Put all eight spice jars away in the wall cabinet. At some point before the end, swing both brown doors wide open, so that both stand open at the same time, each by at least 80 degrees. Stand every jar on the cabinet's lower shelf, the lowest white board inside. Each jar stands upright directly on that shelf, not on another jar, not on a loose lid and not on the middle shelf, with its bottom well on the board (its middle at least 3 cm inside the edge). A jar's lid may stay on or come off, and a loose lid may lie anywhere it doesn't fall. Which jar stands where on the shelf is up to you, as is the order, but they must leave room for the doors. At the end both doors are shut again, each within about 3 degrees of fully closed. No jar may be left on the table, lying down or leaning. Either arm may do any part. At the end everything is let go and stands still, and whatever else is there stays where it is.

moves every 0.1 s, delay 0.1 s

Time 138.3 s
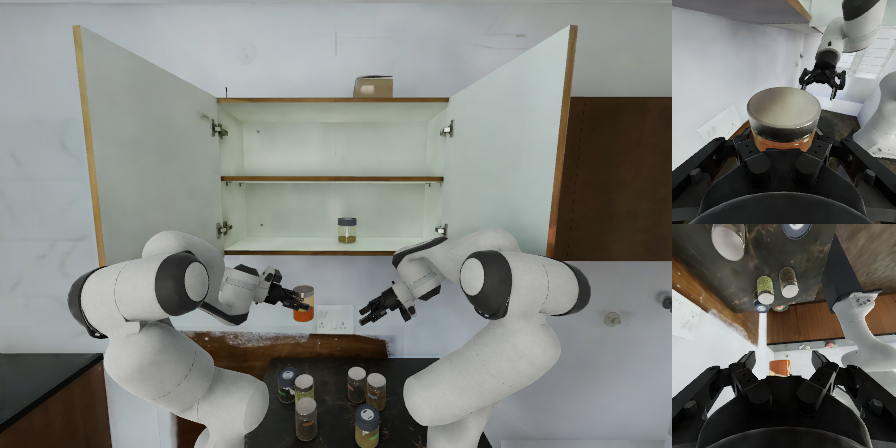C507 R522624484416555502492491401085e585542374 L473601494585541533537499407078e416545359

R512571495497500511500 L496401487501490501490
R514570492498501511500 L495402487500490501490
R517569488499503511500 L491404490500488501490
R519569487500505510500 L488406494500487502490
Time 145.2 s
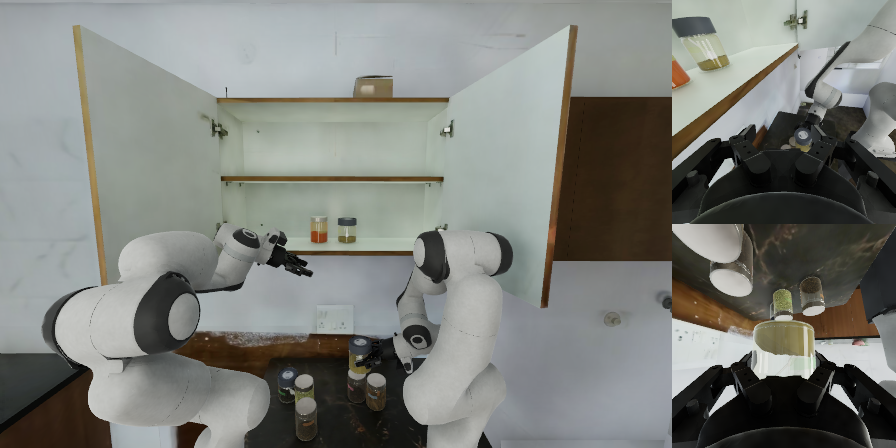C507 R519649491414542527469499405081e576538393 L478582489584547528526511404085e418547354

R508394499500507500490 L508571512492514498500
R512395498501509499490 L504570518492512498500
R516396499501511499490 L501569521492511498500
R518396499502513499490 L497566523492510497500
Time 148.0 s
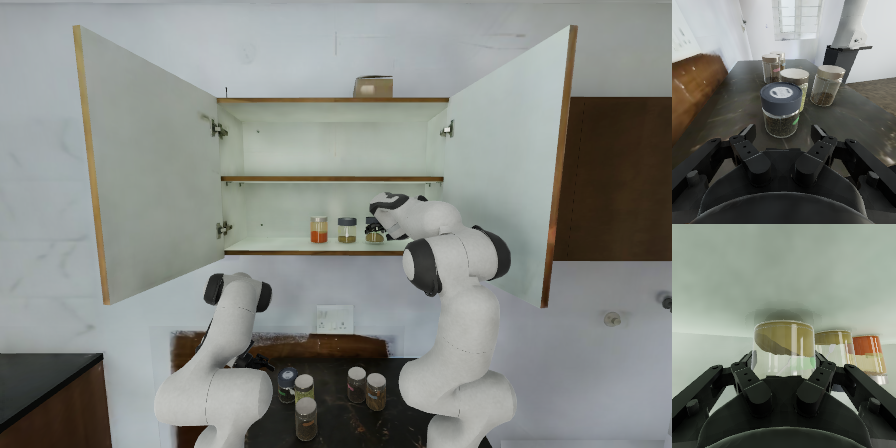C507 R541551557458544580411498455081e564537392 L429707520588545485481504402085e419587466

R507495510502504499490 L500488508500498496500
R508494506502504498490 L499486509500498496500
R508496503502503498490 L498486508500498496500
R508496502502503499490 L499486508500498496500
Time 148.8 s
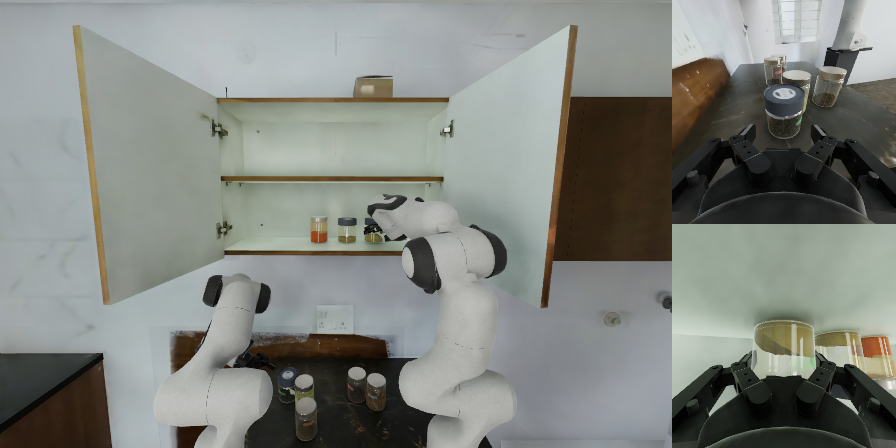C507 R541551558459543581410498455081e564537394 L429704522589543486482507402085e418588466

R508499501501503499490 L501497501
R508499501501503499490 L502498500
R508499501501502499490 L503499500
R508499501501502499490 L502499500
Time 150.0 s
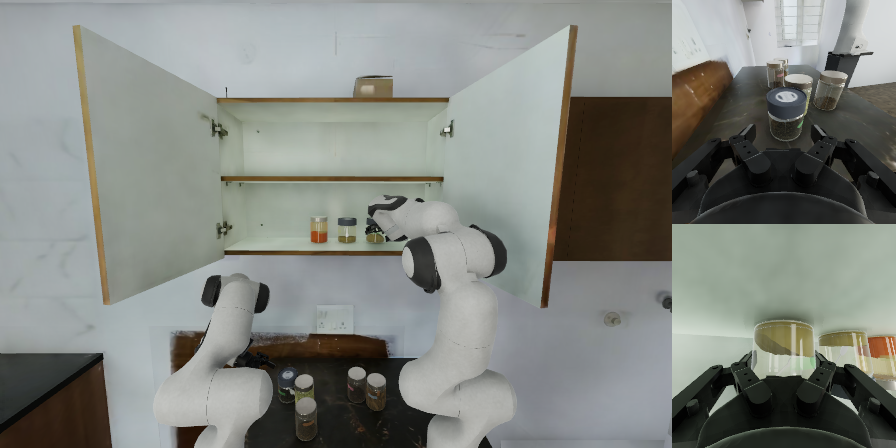C507 R543551559461542582409499458081e564537395 L429703522590542487483505402085e417588466

R499498498
R499498498 L500501498
R499498498 L500501498
R499498498 L500501498
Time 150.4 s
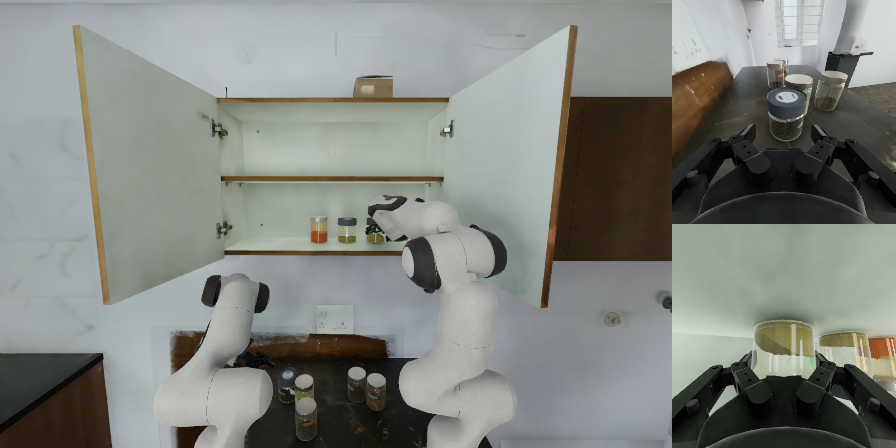C507 R543551559461543582409500458081e564537395 L429703522590542487483505402085e417588466

R499498498 L500501498
R499498498 L500501498
R499498498 L500501498
R499498498
R499498498
R499499498
hold
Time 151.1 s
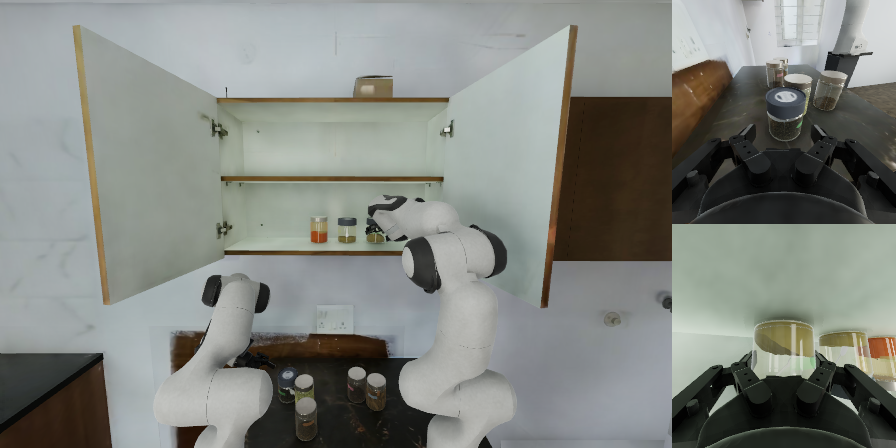C507 R543551559461542582410500457081e564537394 L429704522590542487483505402085e417587466

hold
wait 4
R500502500 L504505499
R500503500 L509510498
R500504500 L520519496
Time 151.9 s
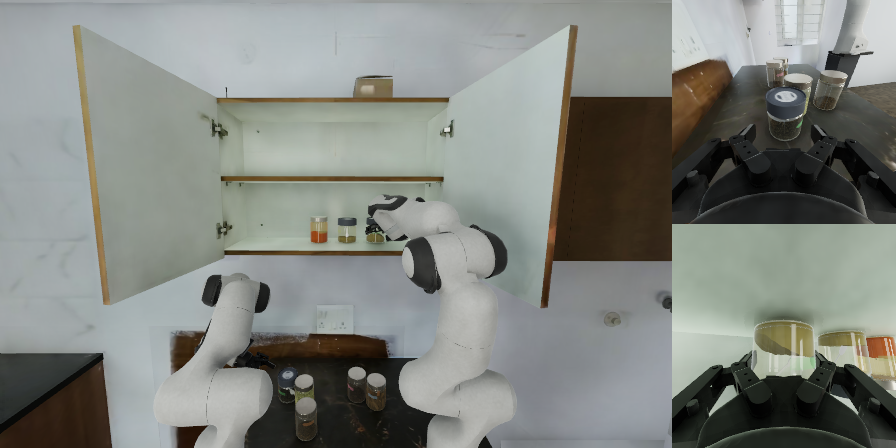C507 R543551559461543582410500457081e564537394 L430704522590543487483505402085e418587466

R500505500 L531527495
R500504500 L541531494
R500504500 L546532493
R500504500501501500514 L544528493
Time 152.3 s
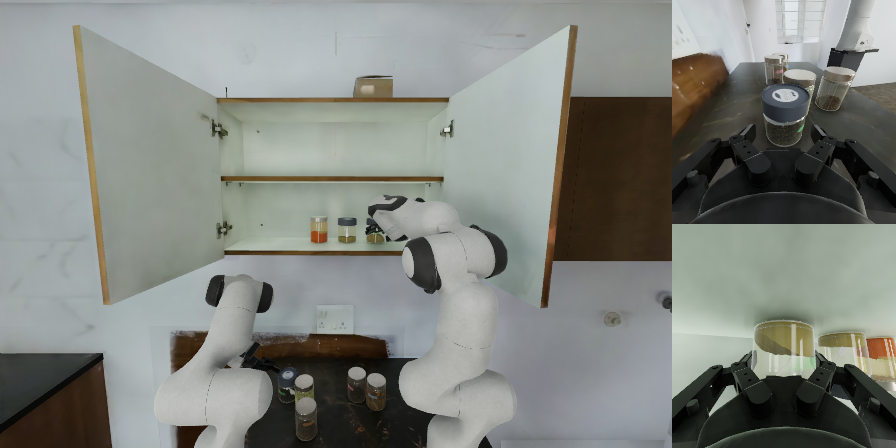C507 R543551559461543582410500457081e564537394 L440710520589543487484503401085e421588466

R500504500 L539523494
R500504500 L531516496
R500504499 L525511498
R500502495 L518507499
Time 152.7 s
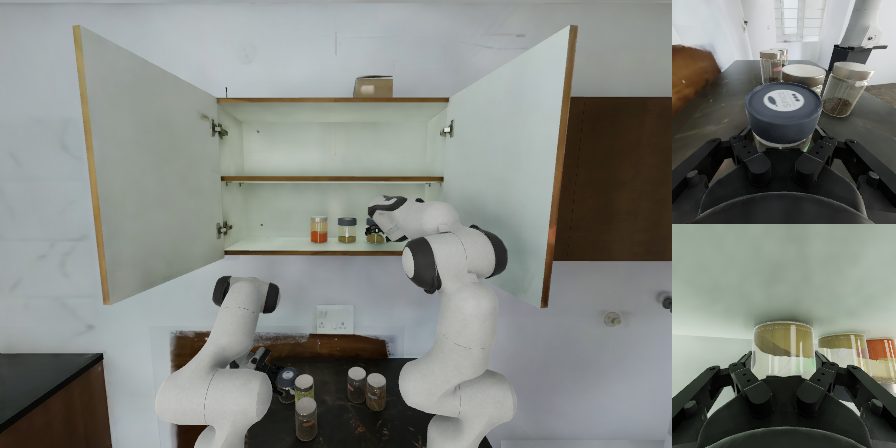C507 R543553558462543582409500458085e564537394 L451715517589543486483503402085e426588467

R500499491 L514505500
R502497484 L509504501
R505496478 L507503501
R510495470 L505502502
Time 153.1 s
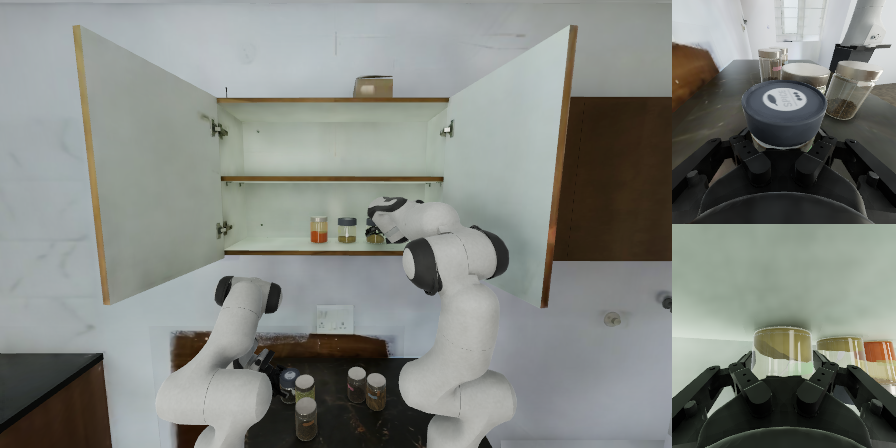C507 R544553556462542582409500458085e564537390 L453716517589543486483503401085e427588467

R514494464 L505501502
R520492453 L504500503502500499466
R524490444 L504498503502500499466
R526489434 L503488503502500499467
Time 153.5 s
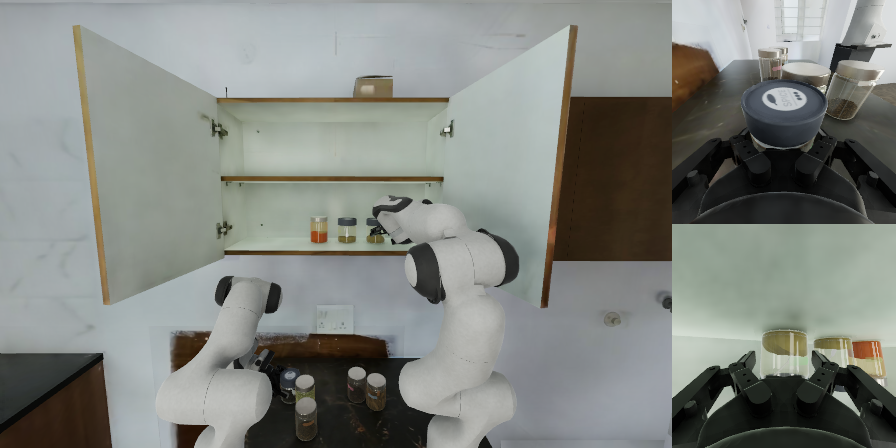C507 R550551546463542583409501459085e563539380 L454716517589543486483503401081e427588467

R526489428500497500500 L501478503502499499470
R518494427502496498500 L494457506501494499470
R510499429504495497500 L487438509500490499470
R496507430508493495500 L479418511498483499490
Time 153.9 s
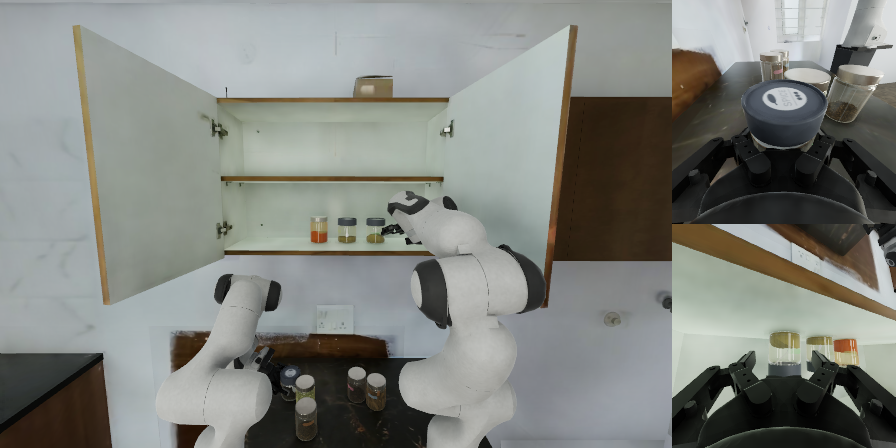C507 R558547524461539583410503457085e562546360 L452707519590543490487504401081e427580462

R484512430511491493500 L474404512497477499490
R471520431514488493500 L482398504496475498490
R464526431515486492500 L493398496497476498490
R463533439515486493500 L512400484497480498490
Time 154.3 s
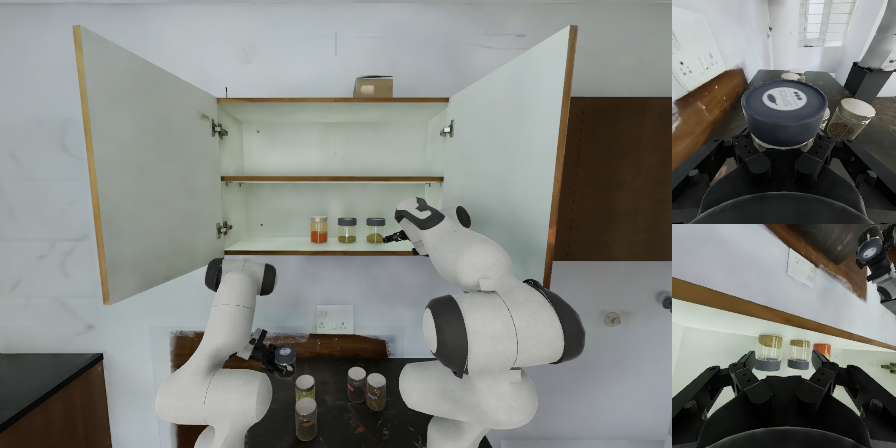C507 R552551507455533583415514448085e565556344 L447684522590544507507502400081e426564450

R465539447514486494500e537549452 L527403476497483498490
R471546461510487496500e540537467 L538406470498487498490
R474550472507487497500 L545407467499489498490
R479558486502488499500 L545407465499490499490
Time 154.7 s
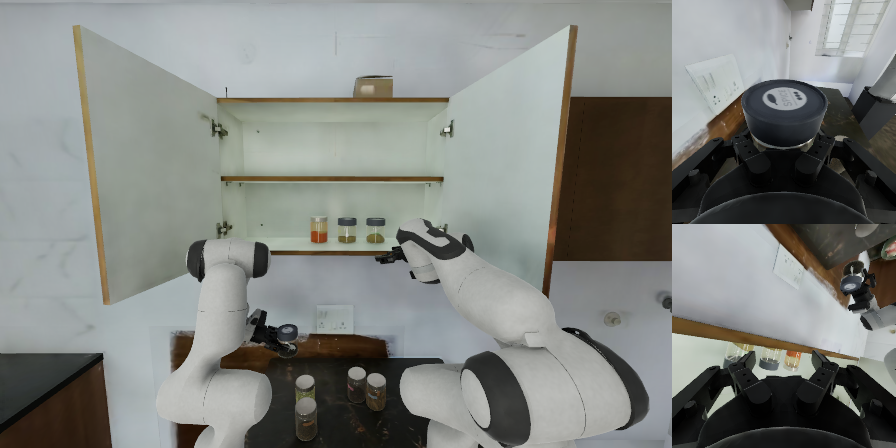C507 R542565494444526579425524439085e574567333 L455658516588543519520500402081e426546426

R482563495498488499500 L543407465500491499490
R487568504495489500500 L537404465500490499490
R490570511493490500500 L531402465501490499490
R493571518491491499500 L521400465501488499490
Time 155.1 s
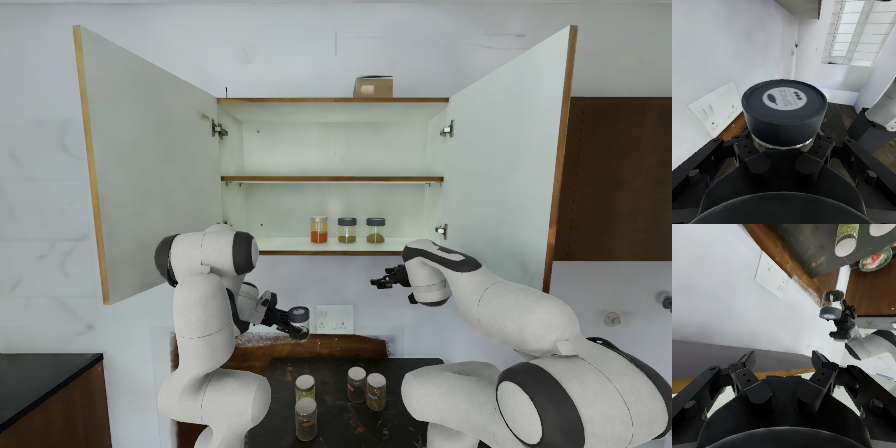C507 R538586491435528571433522429085e584567334 L468633507587543526529499404081e426538395

R494573523489491499500e506445556 L514398465501488499490
R497574526488491498500 L505398466501488500490
R498575528488490498500 L497398467501488501490
R502576528488490498500 L488399471500487502490
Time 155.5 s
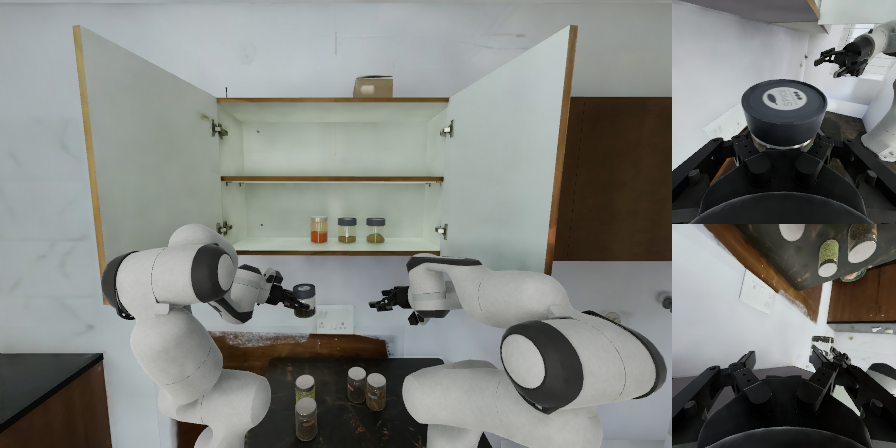C507 R536609493429534561440515422085e589558346 L473604499584540536540499408081e424542364

R504576528489490499500 L482400474500486503490
R507575528490491499500 L476402480500485503490
R510576528491491498500 L473401485500484503490
R515577526492491498500 L466404495500482503490
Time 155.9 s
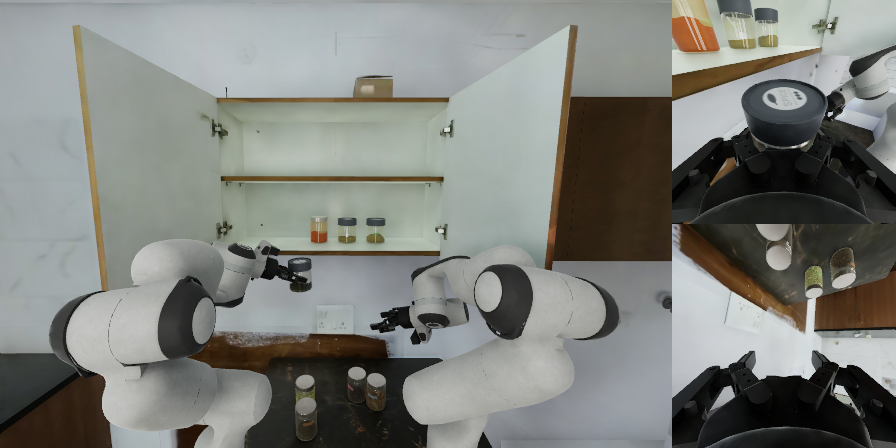C507 R538632495423540551448507415085e587545366 L468575492578539548553499415081e427552344

R518578525493491498500 L462408502499481504490
R524579523494491498500 L454422515498479504490
R529581522495492498500 L449434527497477504490
R534581520497492498500 L443452546496475503490
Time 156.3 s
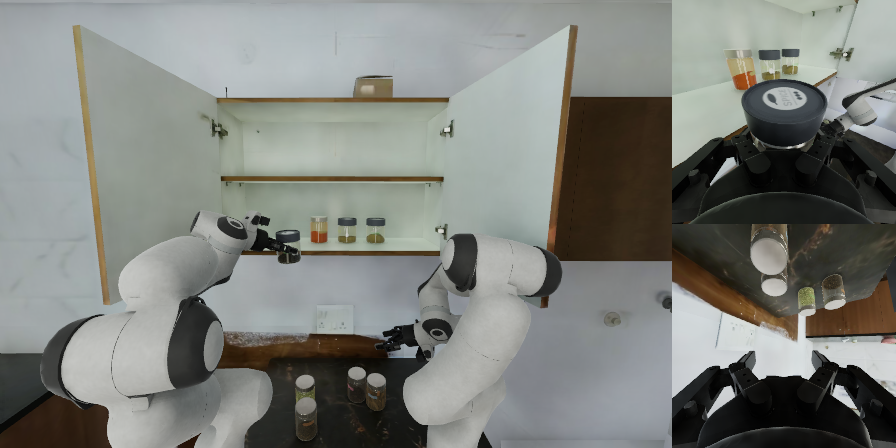C507 R543653497419542542455503411085e582539393 L456551493567538564569500428081e433555340

R539582518498492498500 L439464564496473503490
R542582516499493499500 L447479580496475503490
R545582514500493500500 L456488590495477503490
R539579513500494500500 L478494598495483503490
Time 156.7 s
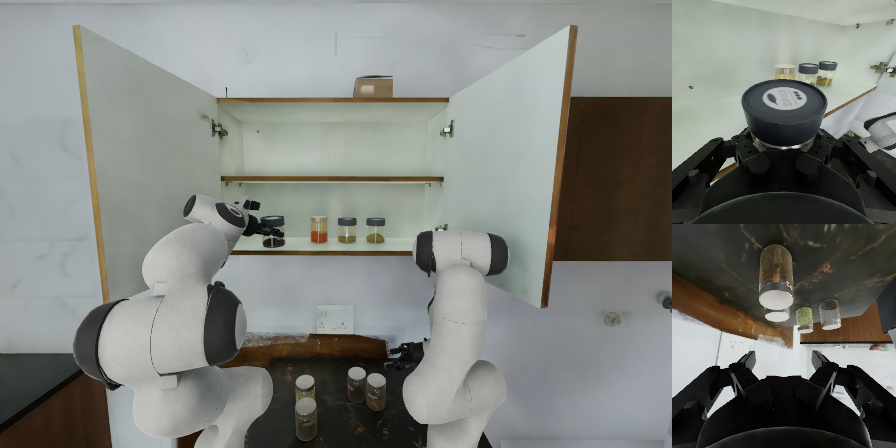C507 R553672498417542537461504408085e576542423 L440543508548538579586499448081e438550349

R534575512500495501500 L495495602496488503490
R522567512500495501500 L513494601497493502490
R513559511500496501500 L522493598498496501490
R504548511500496502500 L523492586
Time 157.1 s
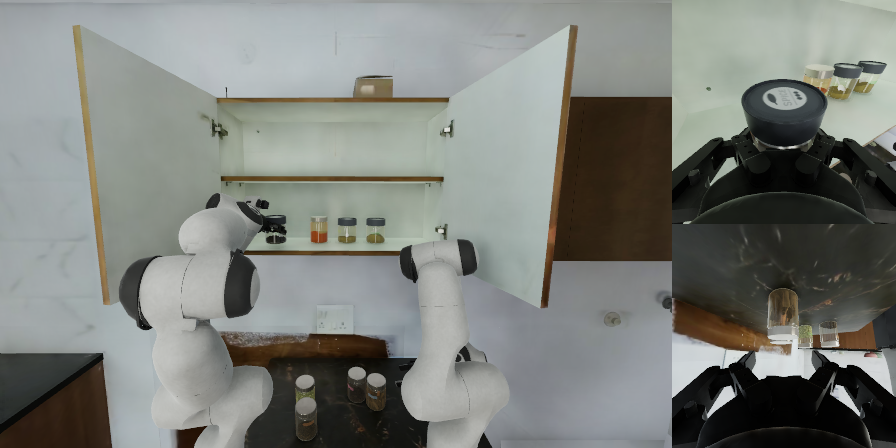C507 R561690499417543535464506407085e573554446 L441546533539541582590500457081e438541368

R499540511500497502500 L521491575
R497530511500498503500 L515492561
R497524510 L511493550
R499517509 L507495539
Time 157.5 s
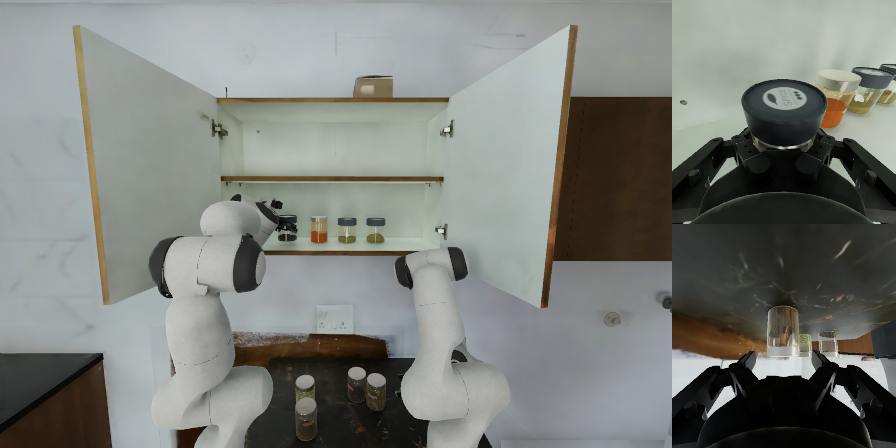C507 R560699500416543533466506406085e573561454 L448547550539541582590499457081e436537384

R500512508 L505498531
R501509507 L502499524
R501508507 L501500519
R501508507 L500499516
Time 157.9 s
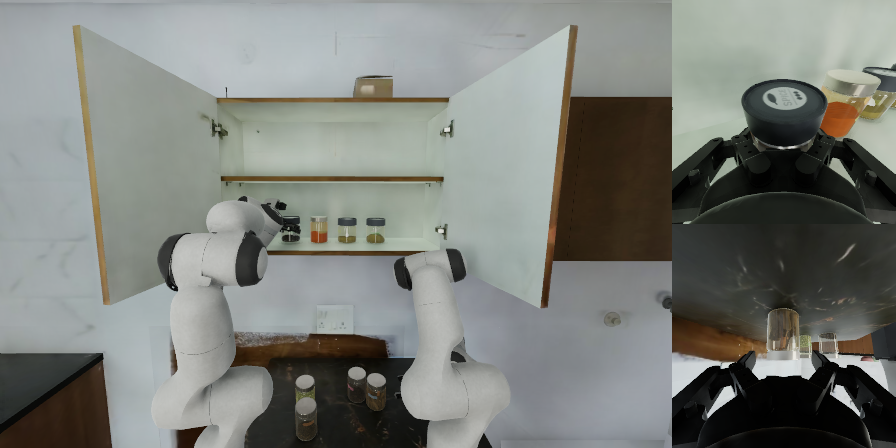C507 R560700500416543533466506406085e573563456 L450550555539542582591499458081e436537390

R501508507 L500498514
R501509506 L500497513
R501508503 L500496512
R501506501 L500496511
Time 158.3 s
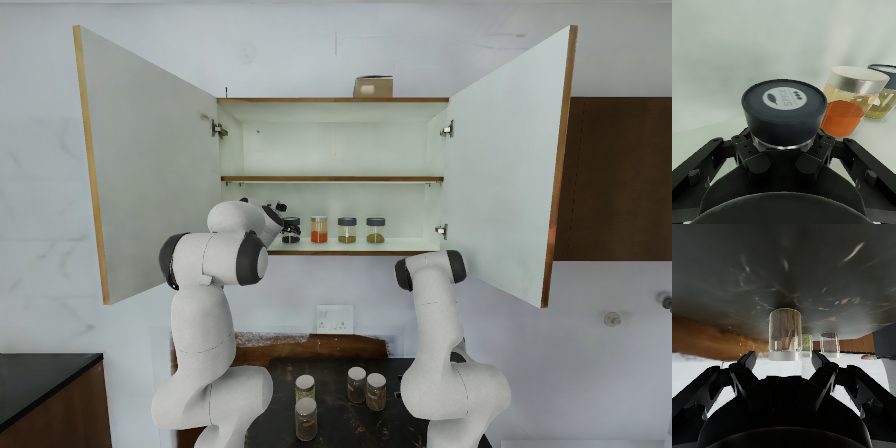C507 R561701501415541533466505406085e573565457 L450551556538542582591499458081e436537391

R500503500 L500497511
L500497511
R499497501 L500497511
R500496500 L501497511
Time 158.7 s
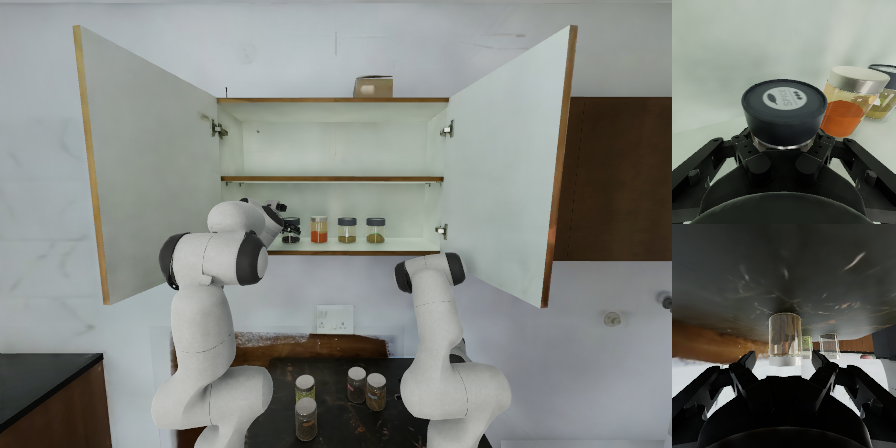C507 R561703502415541533466504406085e574567459 L450551556538542582591499458081e436537391

R500496500 L501497511
R500496500 L501497510
R500496500 L500497509
R500496500 L500497507
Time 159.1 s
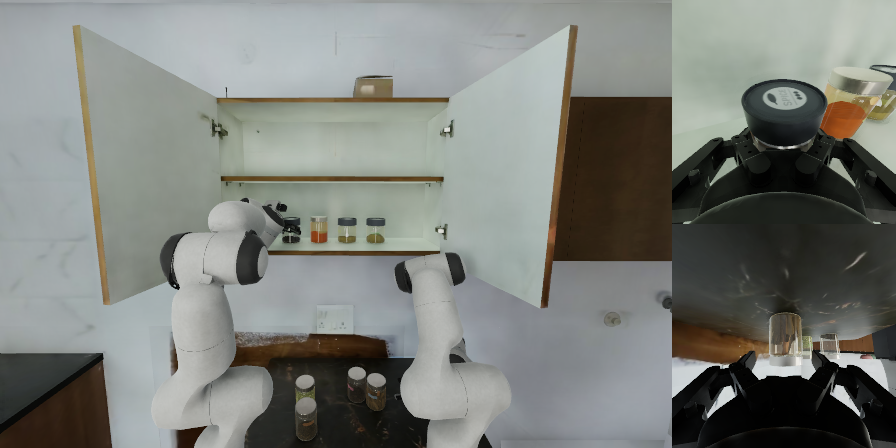C507 R561703502415541533466504406085e574567459 L450551558539542582591498458081e435537392

R499496500 L499497504
R499496500 L499497501
R500496499 L499497498
R500497499 L499498497
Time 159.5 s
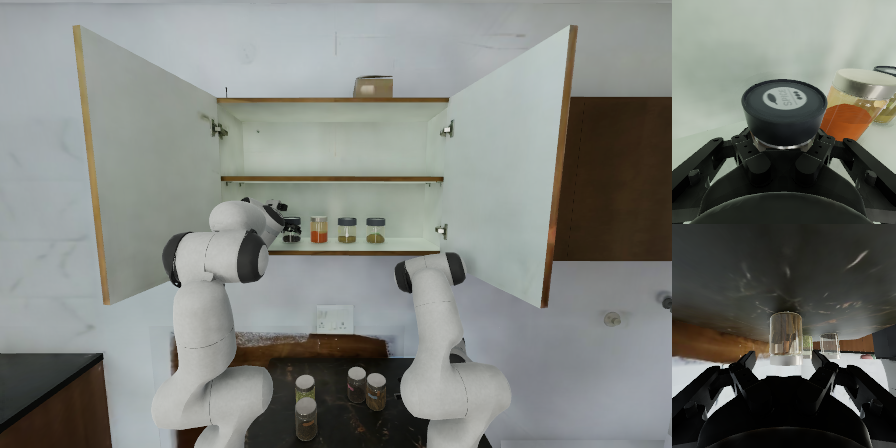C507 R561702502415540533466505406085e574566459 L450550559539542582591499458081e435537394

R500499498 L499500496
R500500497 L499500496
R500501497 L499501496
R500501497 L499501496
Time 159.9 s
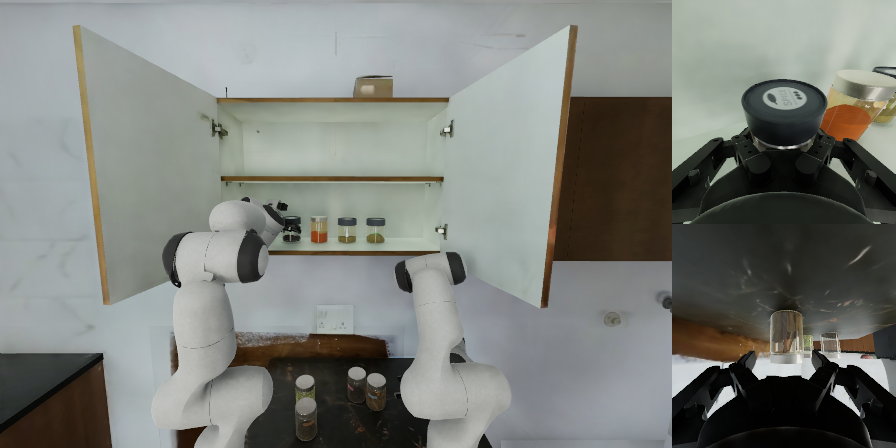C507 R560702502415540533466505406085e574566459 L450550559538542582591500458081e435537394

L499501496
L499501496
L499501496
L499501496
L499501497
L499501497
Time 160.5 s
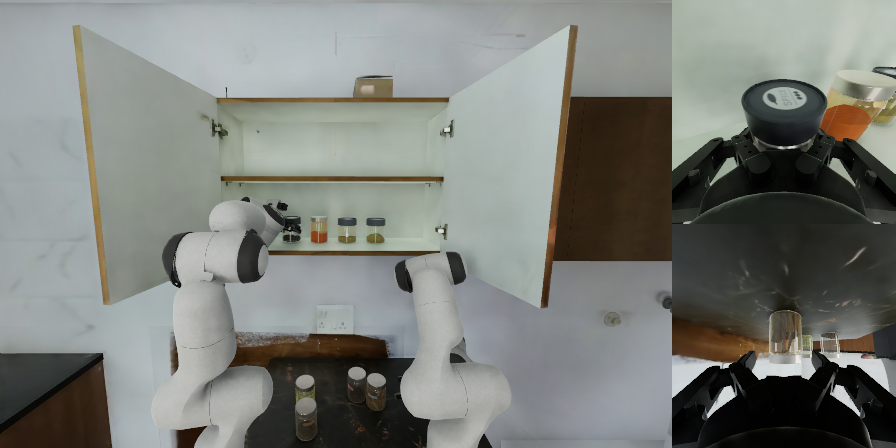C507 R561702501415541533466505406085e574566458 L450550559538542582591500458081e435537394

L499501498
L499501498
hold
hold
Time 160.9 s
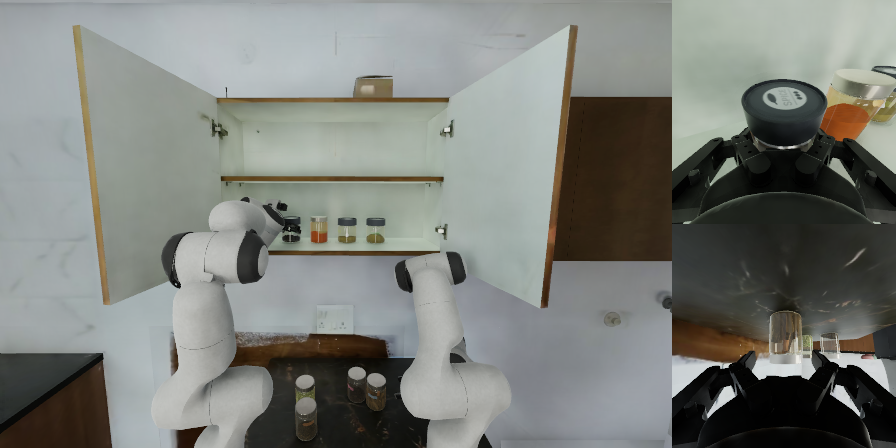C507 R561702501415541533466505406085e574566458 L450550558538542582591500458081e435537394

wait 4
R496505501 L501501501
R491510502 L501502501
R480519506 L501504501
R469528509 L501505501
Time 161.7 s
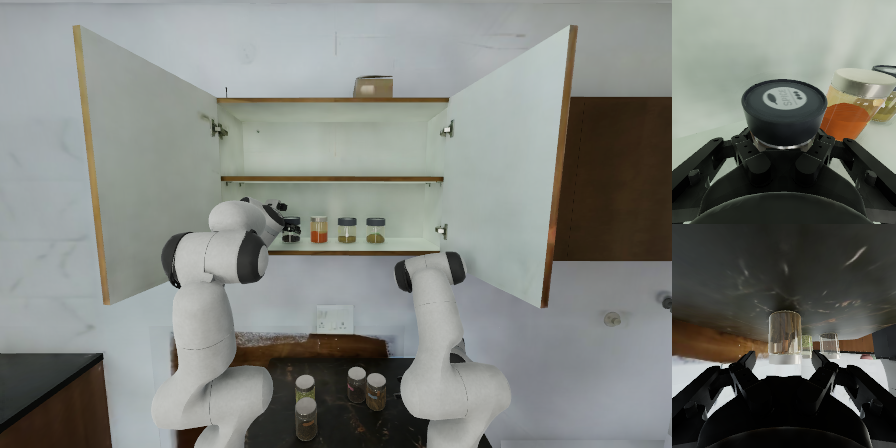C507 R559702502415541533466505406085e572566459 L449550558538542582591500458081e435537393

R459534512 L501506501
R455538513 L501505501
R457536514 L501505501
R462532516 L501505501
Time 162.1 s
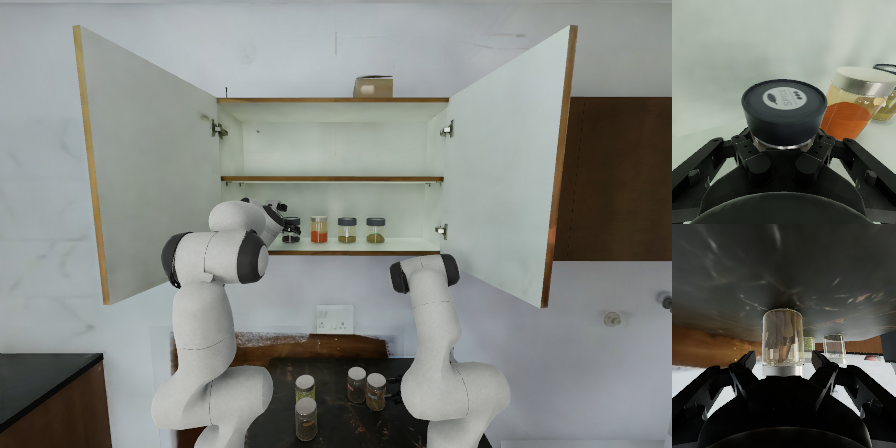C507 R546708504415541533465504406085e568568461 L449551558538542582591500458081e435537393

R470525516 L501505501500500500514
R476520516 L501505501
R483517513 L501505501
R487515512 L501505500
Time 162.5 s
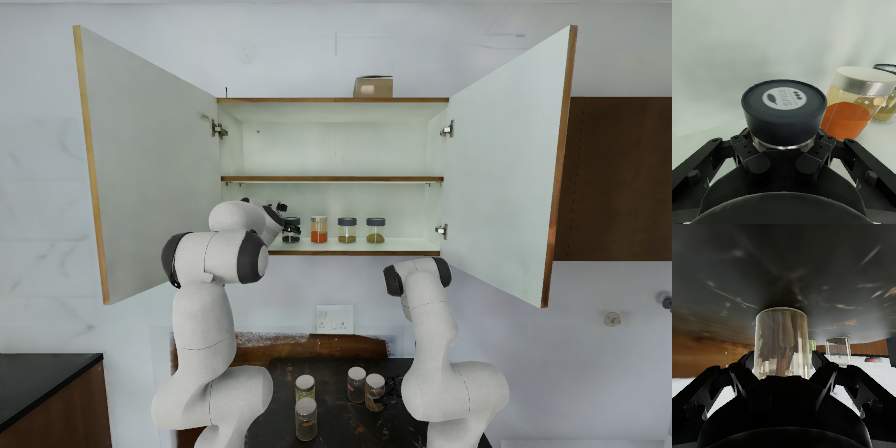C507 R538711507415541533466505406085e564571462 L449552558538543582591500458085e435537393

R492514510 L502502497
R495513508 L502498493
R496514507 L500496486
R496514506 L497495480
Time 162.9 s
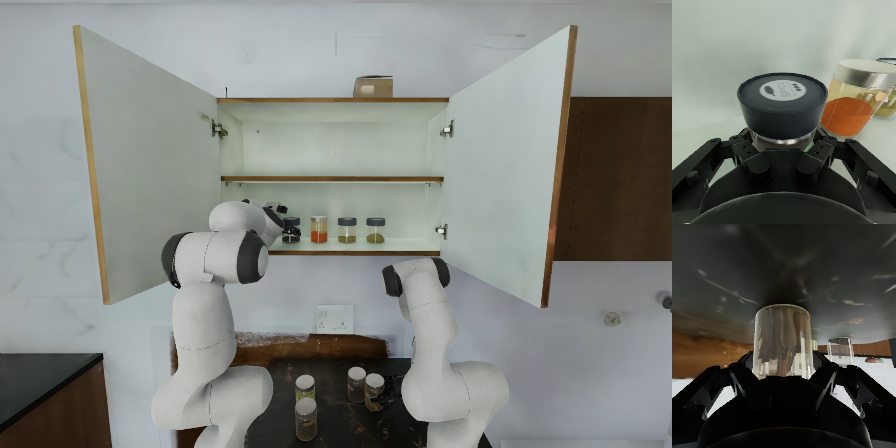C507 R536711508415541533466505406085e564571462 L449553557538543582591500458085e436537391

R496512506500500500466 L492493471
R496511506500500500466 L487492465
R498500504500500500468 L480490454
R500490502499500500474 L475489446
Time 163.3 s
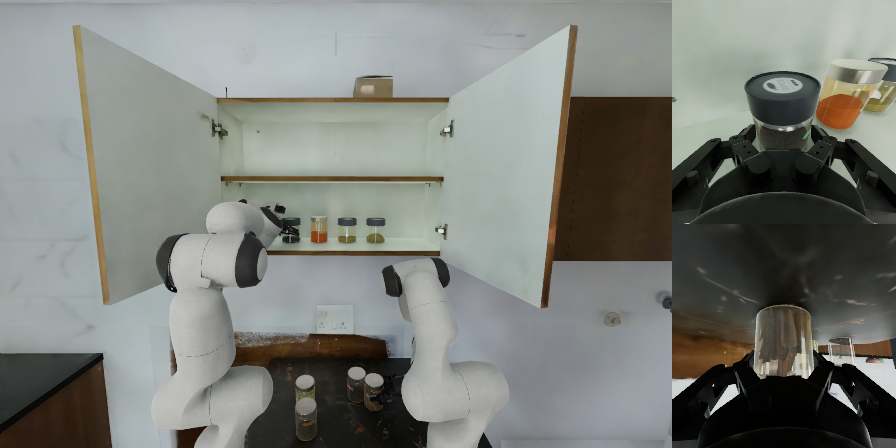C507 R536711508415541533466505406078e564571462 L447552551537543583591501459085e436537385

R505467494499500500474 L471488436
R511444486498499500474 L469487429
R514418473497498501490 L476489427501504499500
R516400463496498502490 L483493427502505500500
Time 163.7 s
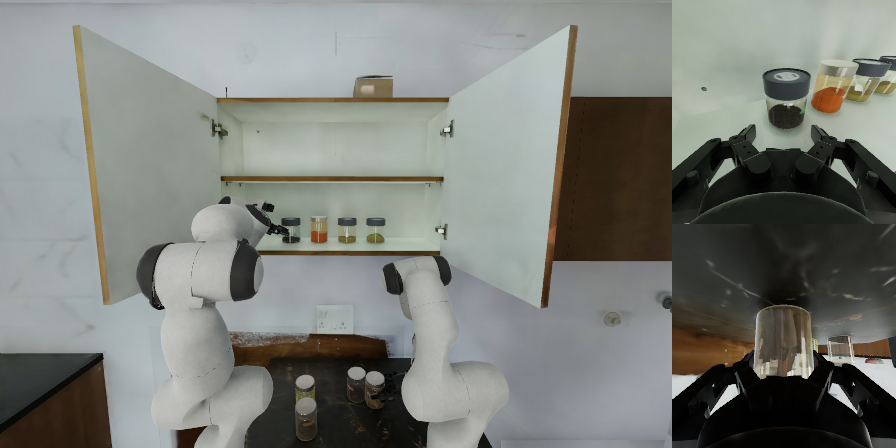C507 R538705507415543531467505406078e565564455 L438548534538542583591501458085e438540370

R506389463496498502490 L496499427504508501500
R495386465496497502490 L506504428505511501500
R478387472497496502490 L519511427507515501500
R466390479498495502490 L529516427509518500500
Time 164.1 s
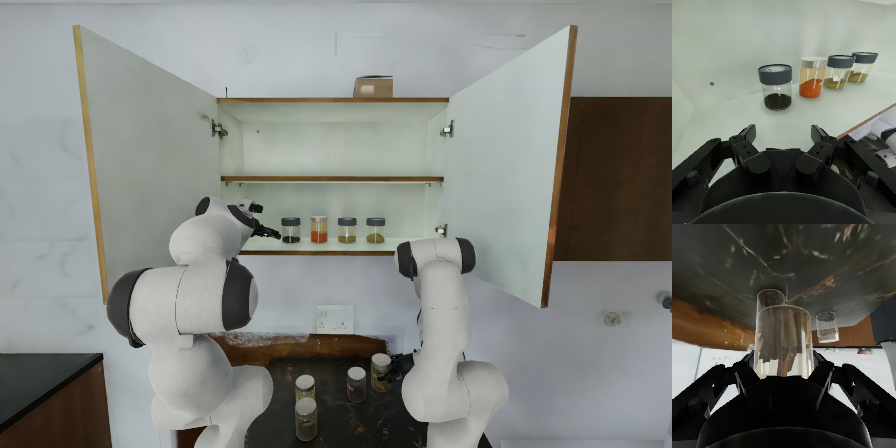C507 R541676500414543528470501405078e571546430 L436549514543540581587505451085e439547352

R459393484499495502490 L536524432509519499500
R457397486500495501490 L538530438508520498500
R460400486500496500490 L537538449506518498500
R463402485500497500490 L534543459504517498500
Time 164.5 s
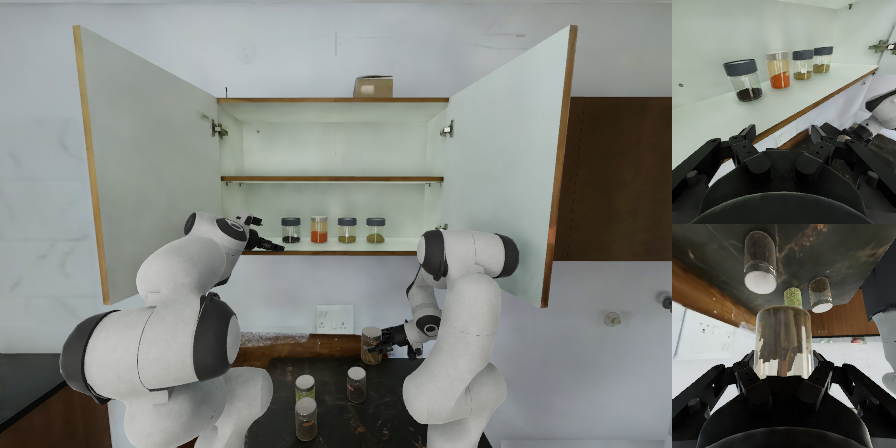C507 R526642499412542524474500403078e578538396 L447560496558535573575511435085e435557337

R470403481 L531551472501516498500
R475403479499500499490 L529558481499515498500
R482403476499503499490 L525563490497513498500
R486402476500504499490 L522565496496512498500
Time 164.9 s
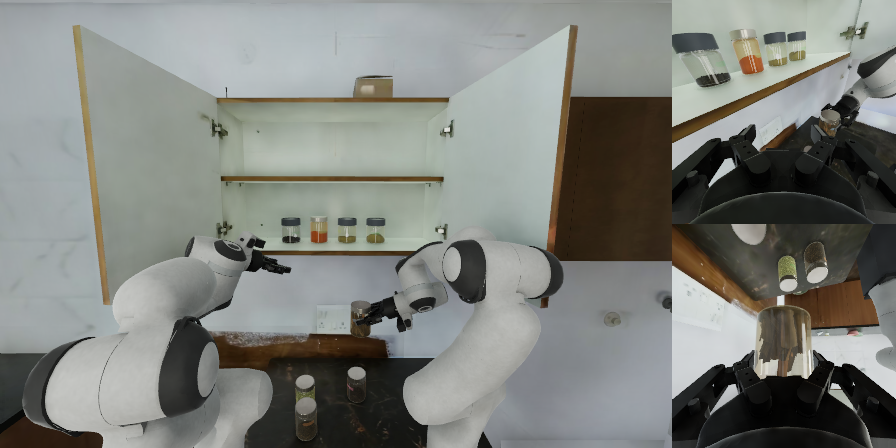C507 R518618496412541523474499403078e582541375 L454577490566536566567511427085e430561333

R491401477500506498490e500532424 L518566502495511499500
R495401479500507498490e494532434 L515567508494510499500
R499402483500509497490 L511569512493509499500
R500402485500509497490 L509571515493508500500
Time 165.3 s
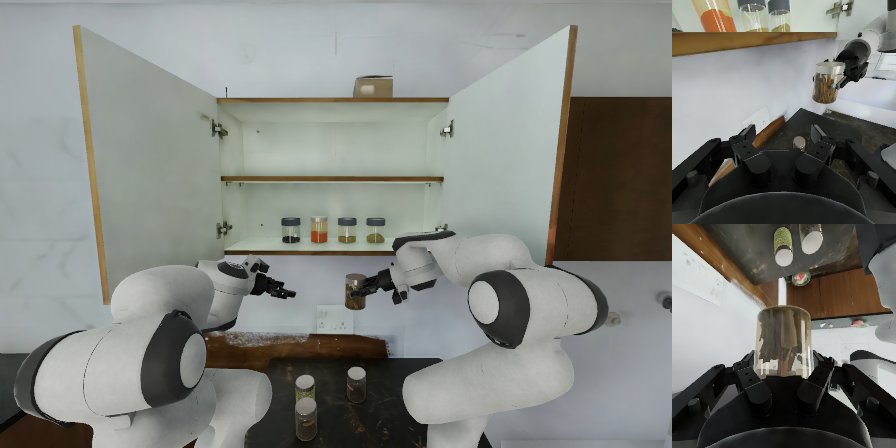C507 R514587490413540530468500405078e583549356 L459598488573539556559508419085e425557337

R502403490499511498490 L506572515493508500500
R503404495498512498490 L504573514493508500500
R508414506497514497490 L501574510493508500500
R511424516497515497490 L499575507493509500500
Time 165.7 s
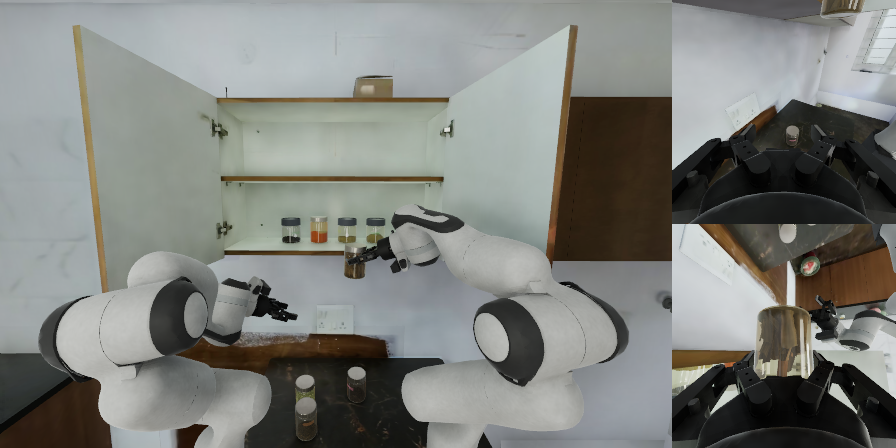C507 R514557489417539541456501410078e580554347 L460620489576543548552504415085e421548351

R517443532497518497490 L498574502494509499500
R521459547497520497490 L496574499495509498500
R521479570496523496490 L494573495496509498500
R519493587496524496490 L491574493497508498500
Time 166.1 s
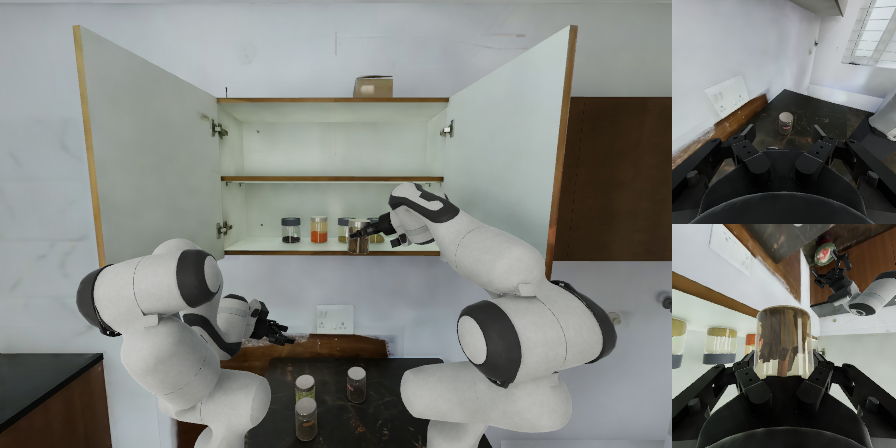C507 R519540496426538556440501420078e573552350 L459642486580545539544500410085e420541370

R509503589495521497490 L489574490498507498500
R499508585495516497490 L487574488499507498500
R492509570496511498490 L485574486500506499500
R488507557497507498490 L483575485501505499500
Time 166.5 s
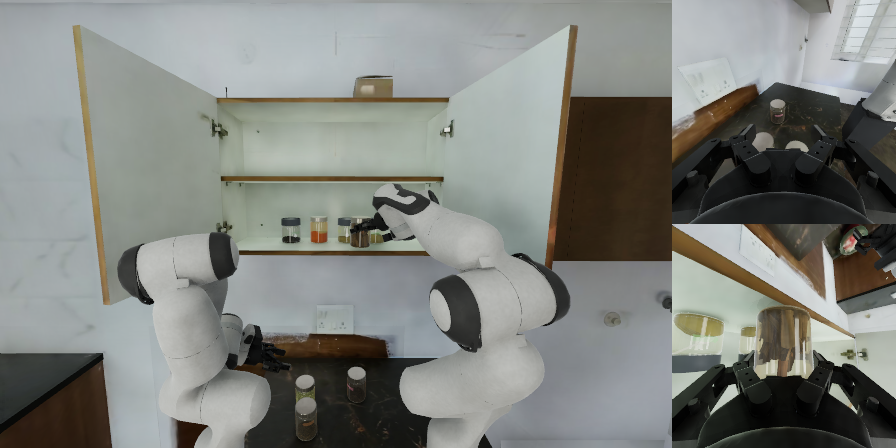C507 R520543518438541567426500432078e567545361 L456662478584543534538500407085e421538393

R489506542498505499490 L483575486502504500500
R491506531498503499490 L482576486502503500500
R495506522 L484573490502502500500
R497506517 L486569493
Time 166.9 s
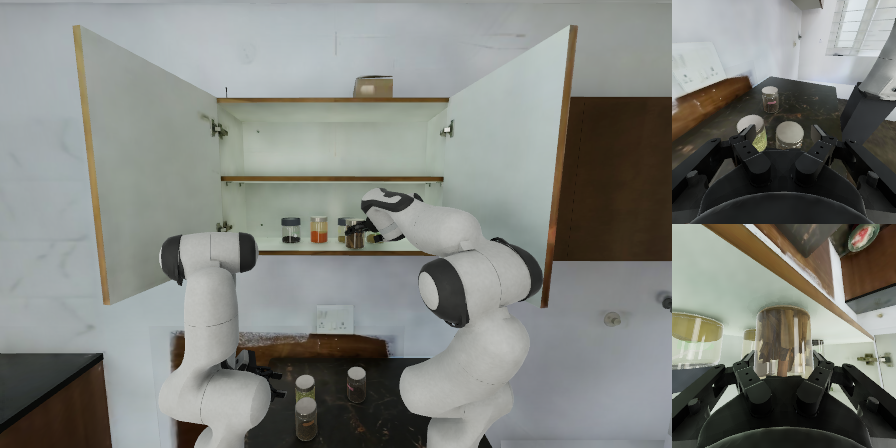C507 R516546527440542569424500434078e565541370 L453681471585541533535504406085e424543419

R499507513 L491561498501501500500
R499509511 L496554502
R499510510 L500544506
R499511510 L502537509
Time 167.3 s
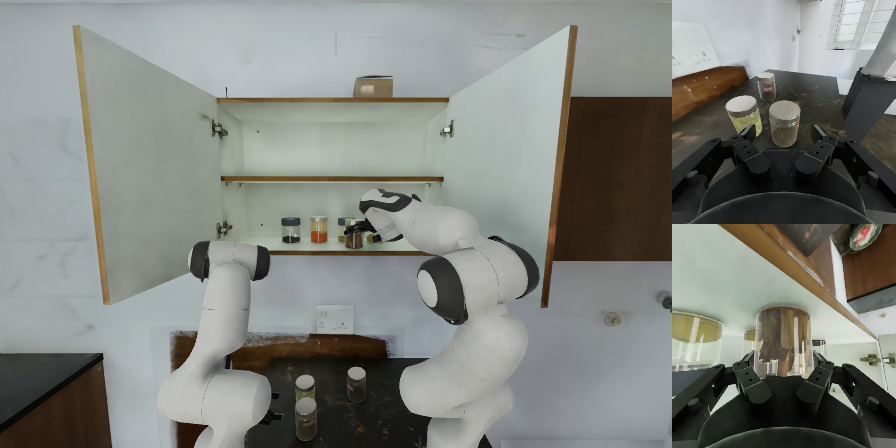C507 R516546528441541569424501435078e565541371 L452697467585541533535505406085e426554441

R499512509 L501528510
R499513509 L501522511
R499513509 L499515510
R499513509 L498510509
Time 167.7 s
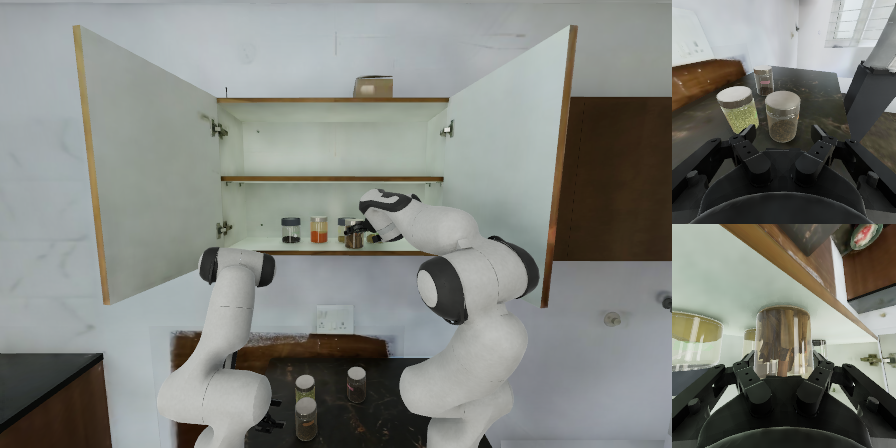C507 R516546528441541569424501435078e565541372 L454702468585541533534504406085e427559447

R499513509 L497508508
R499513509 L497507508
R499513508 L497507508
R499513508 L497507508
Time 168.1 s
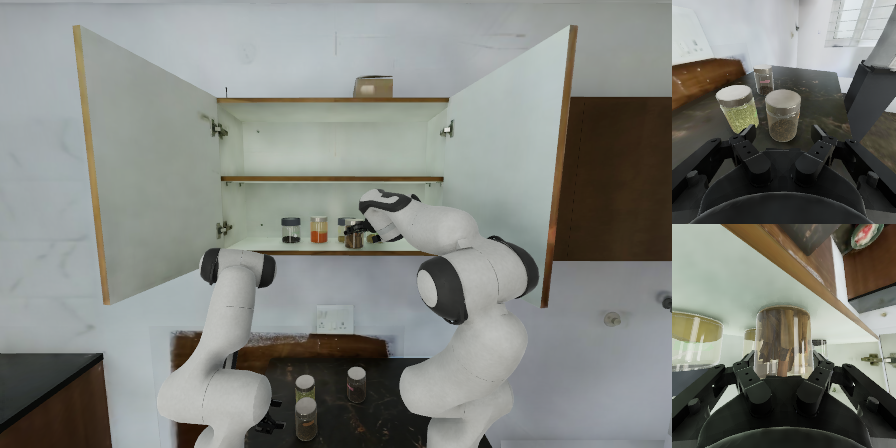C507 R516546529441541570424500435078e565541372 L454702468585541533534505406085e427560448

R499513508 L498507507
R499513508 L498506504
R499513508 L499505501
R499513508 L500502500
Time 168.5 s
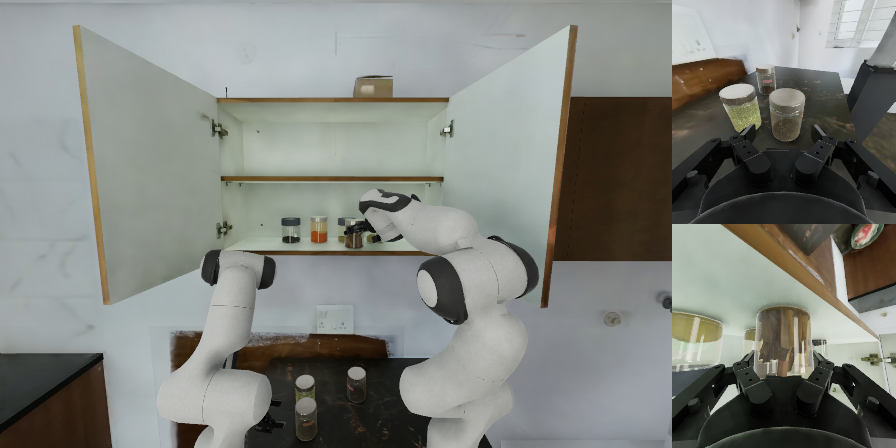C507 R516546529441541570424500435078e565541372 L453704470585540533534504406085e427561450

R499513508
R499513508 L500498500
R499513508 L500497500
R499513508 L500497500
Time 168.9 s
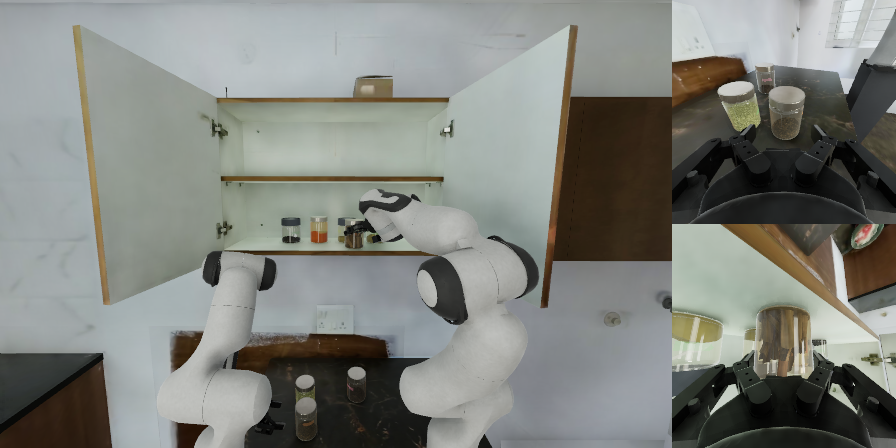C507 R516546529441541570424500435078e565541372 L453704470585540533534504406085e427562450

R499513508 L500497500
R499513508 L500497500
R499513508 L500497500
R499513508 L500497500
R499513508 L500497500
R499513508 L500497500
R499513508 L500497500
R499513508 L500497500
R499513508 L500497500
R499513508 L500497500
R499513508 L500498499
R499513508
R499513508
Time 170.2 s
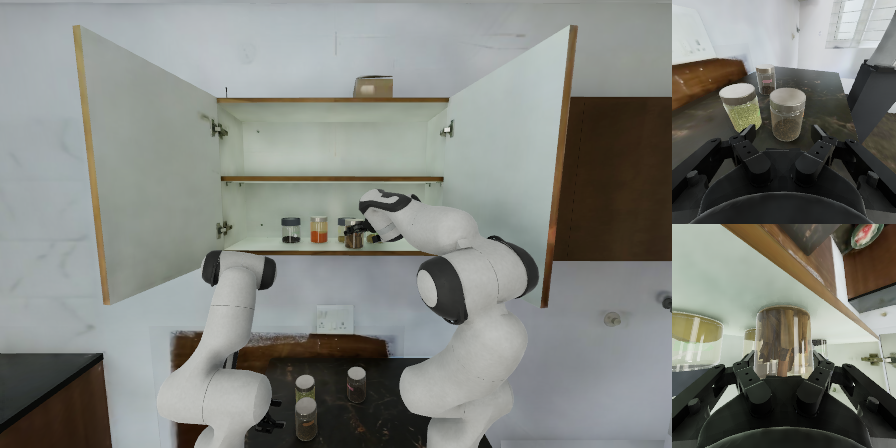C507 R516546529441541570424500435078e565541372 L453704470585540533534505406085e427562450

R499513508
R499513508
R499513508
R499513508
R499513508498500499514 L504506501
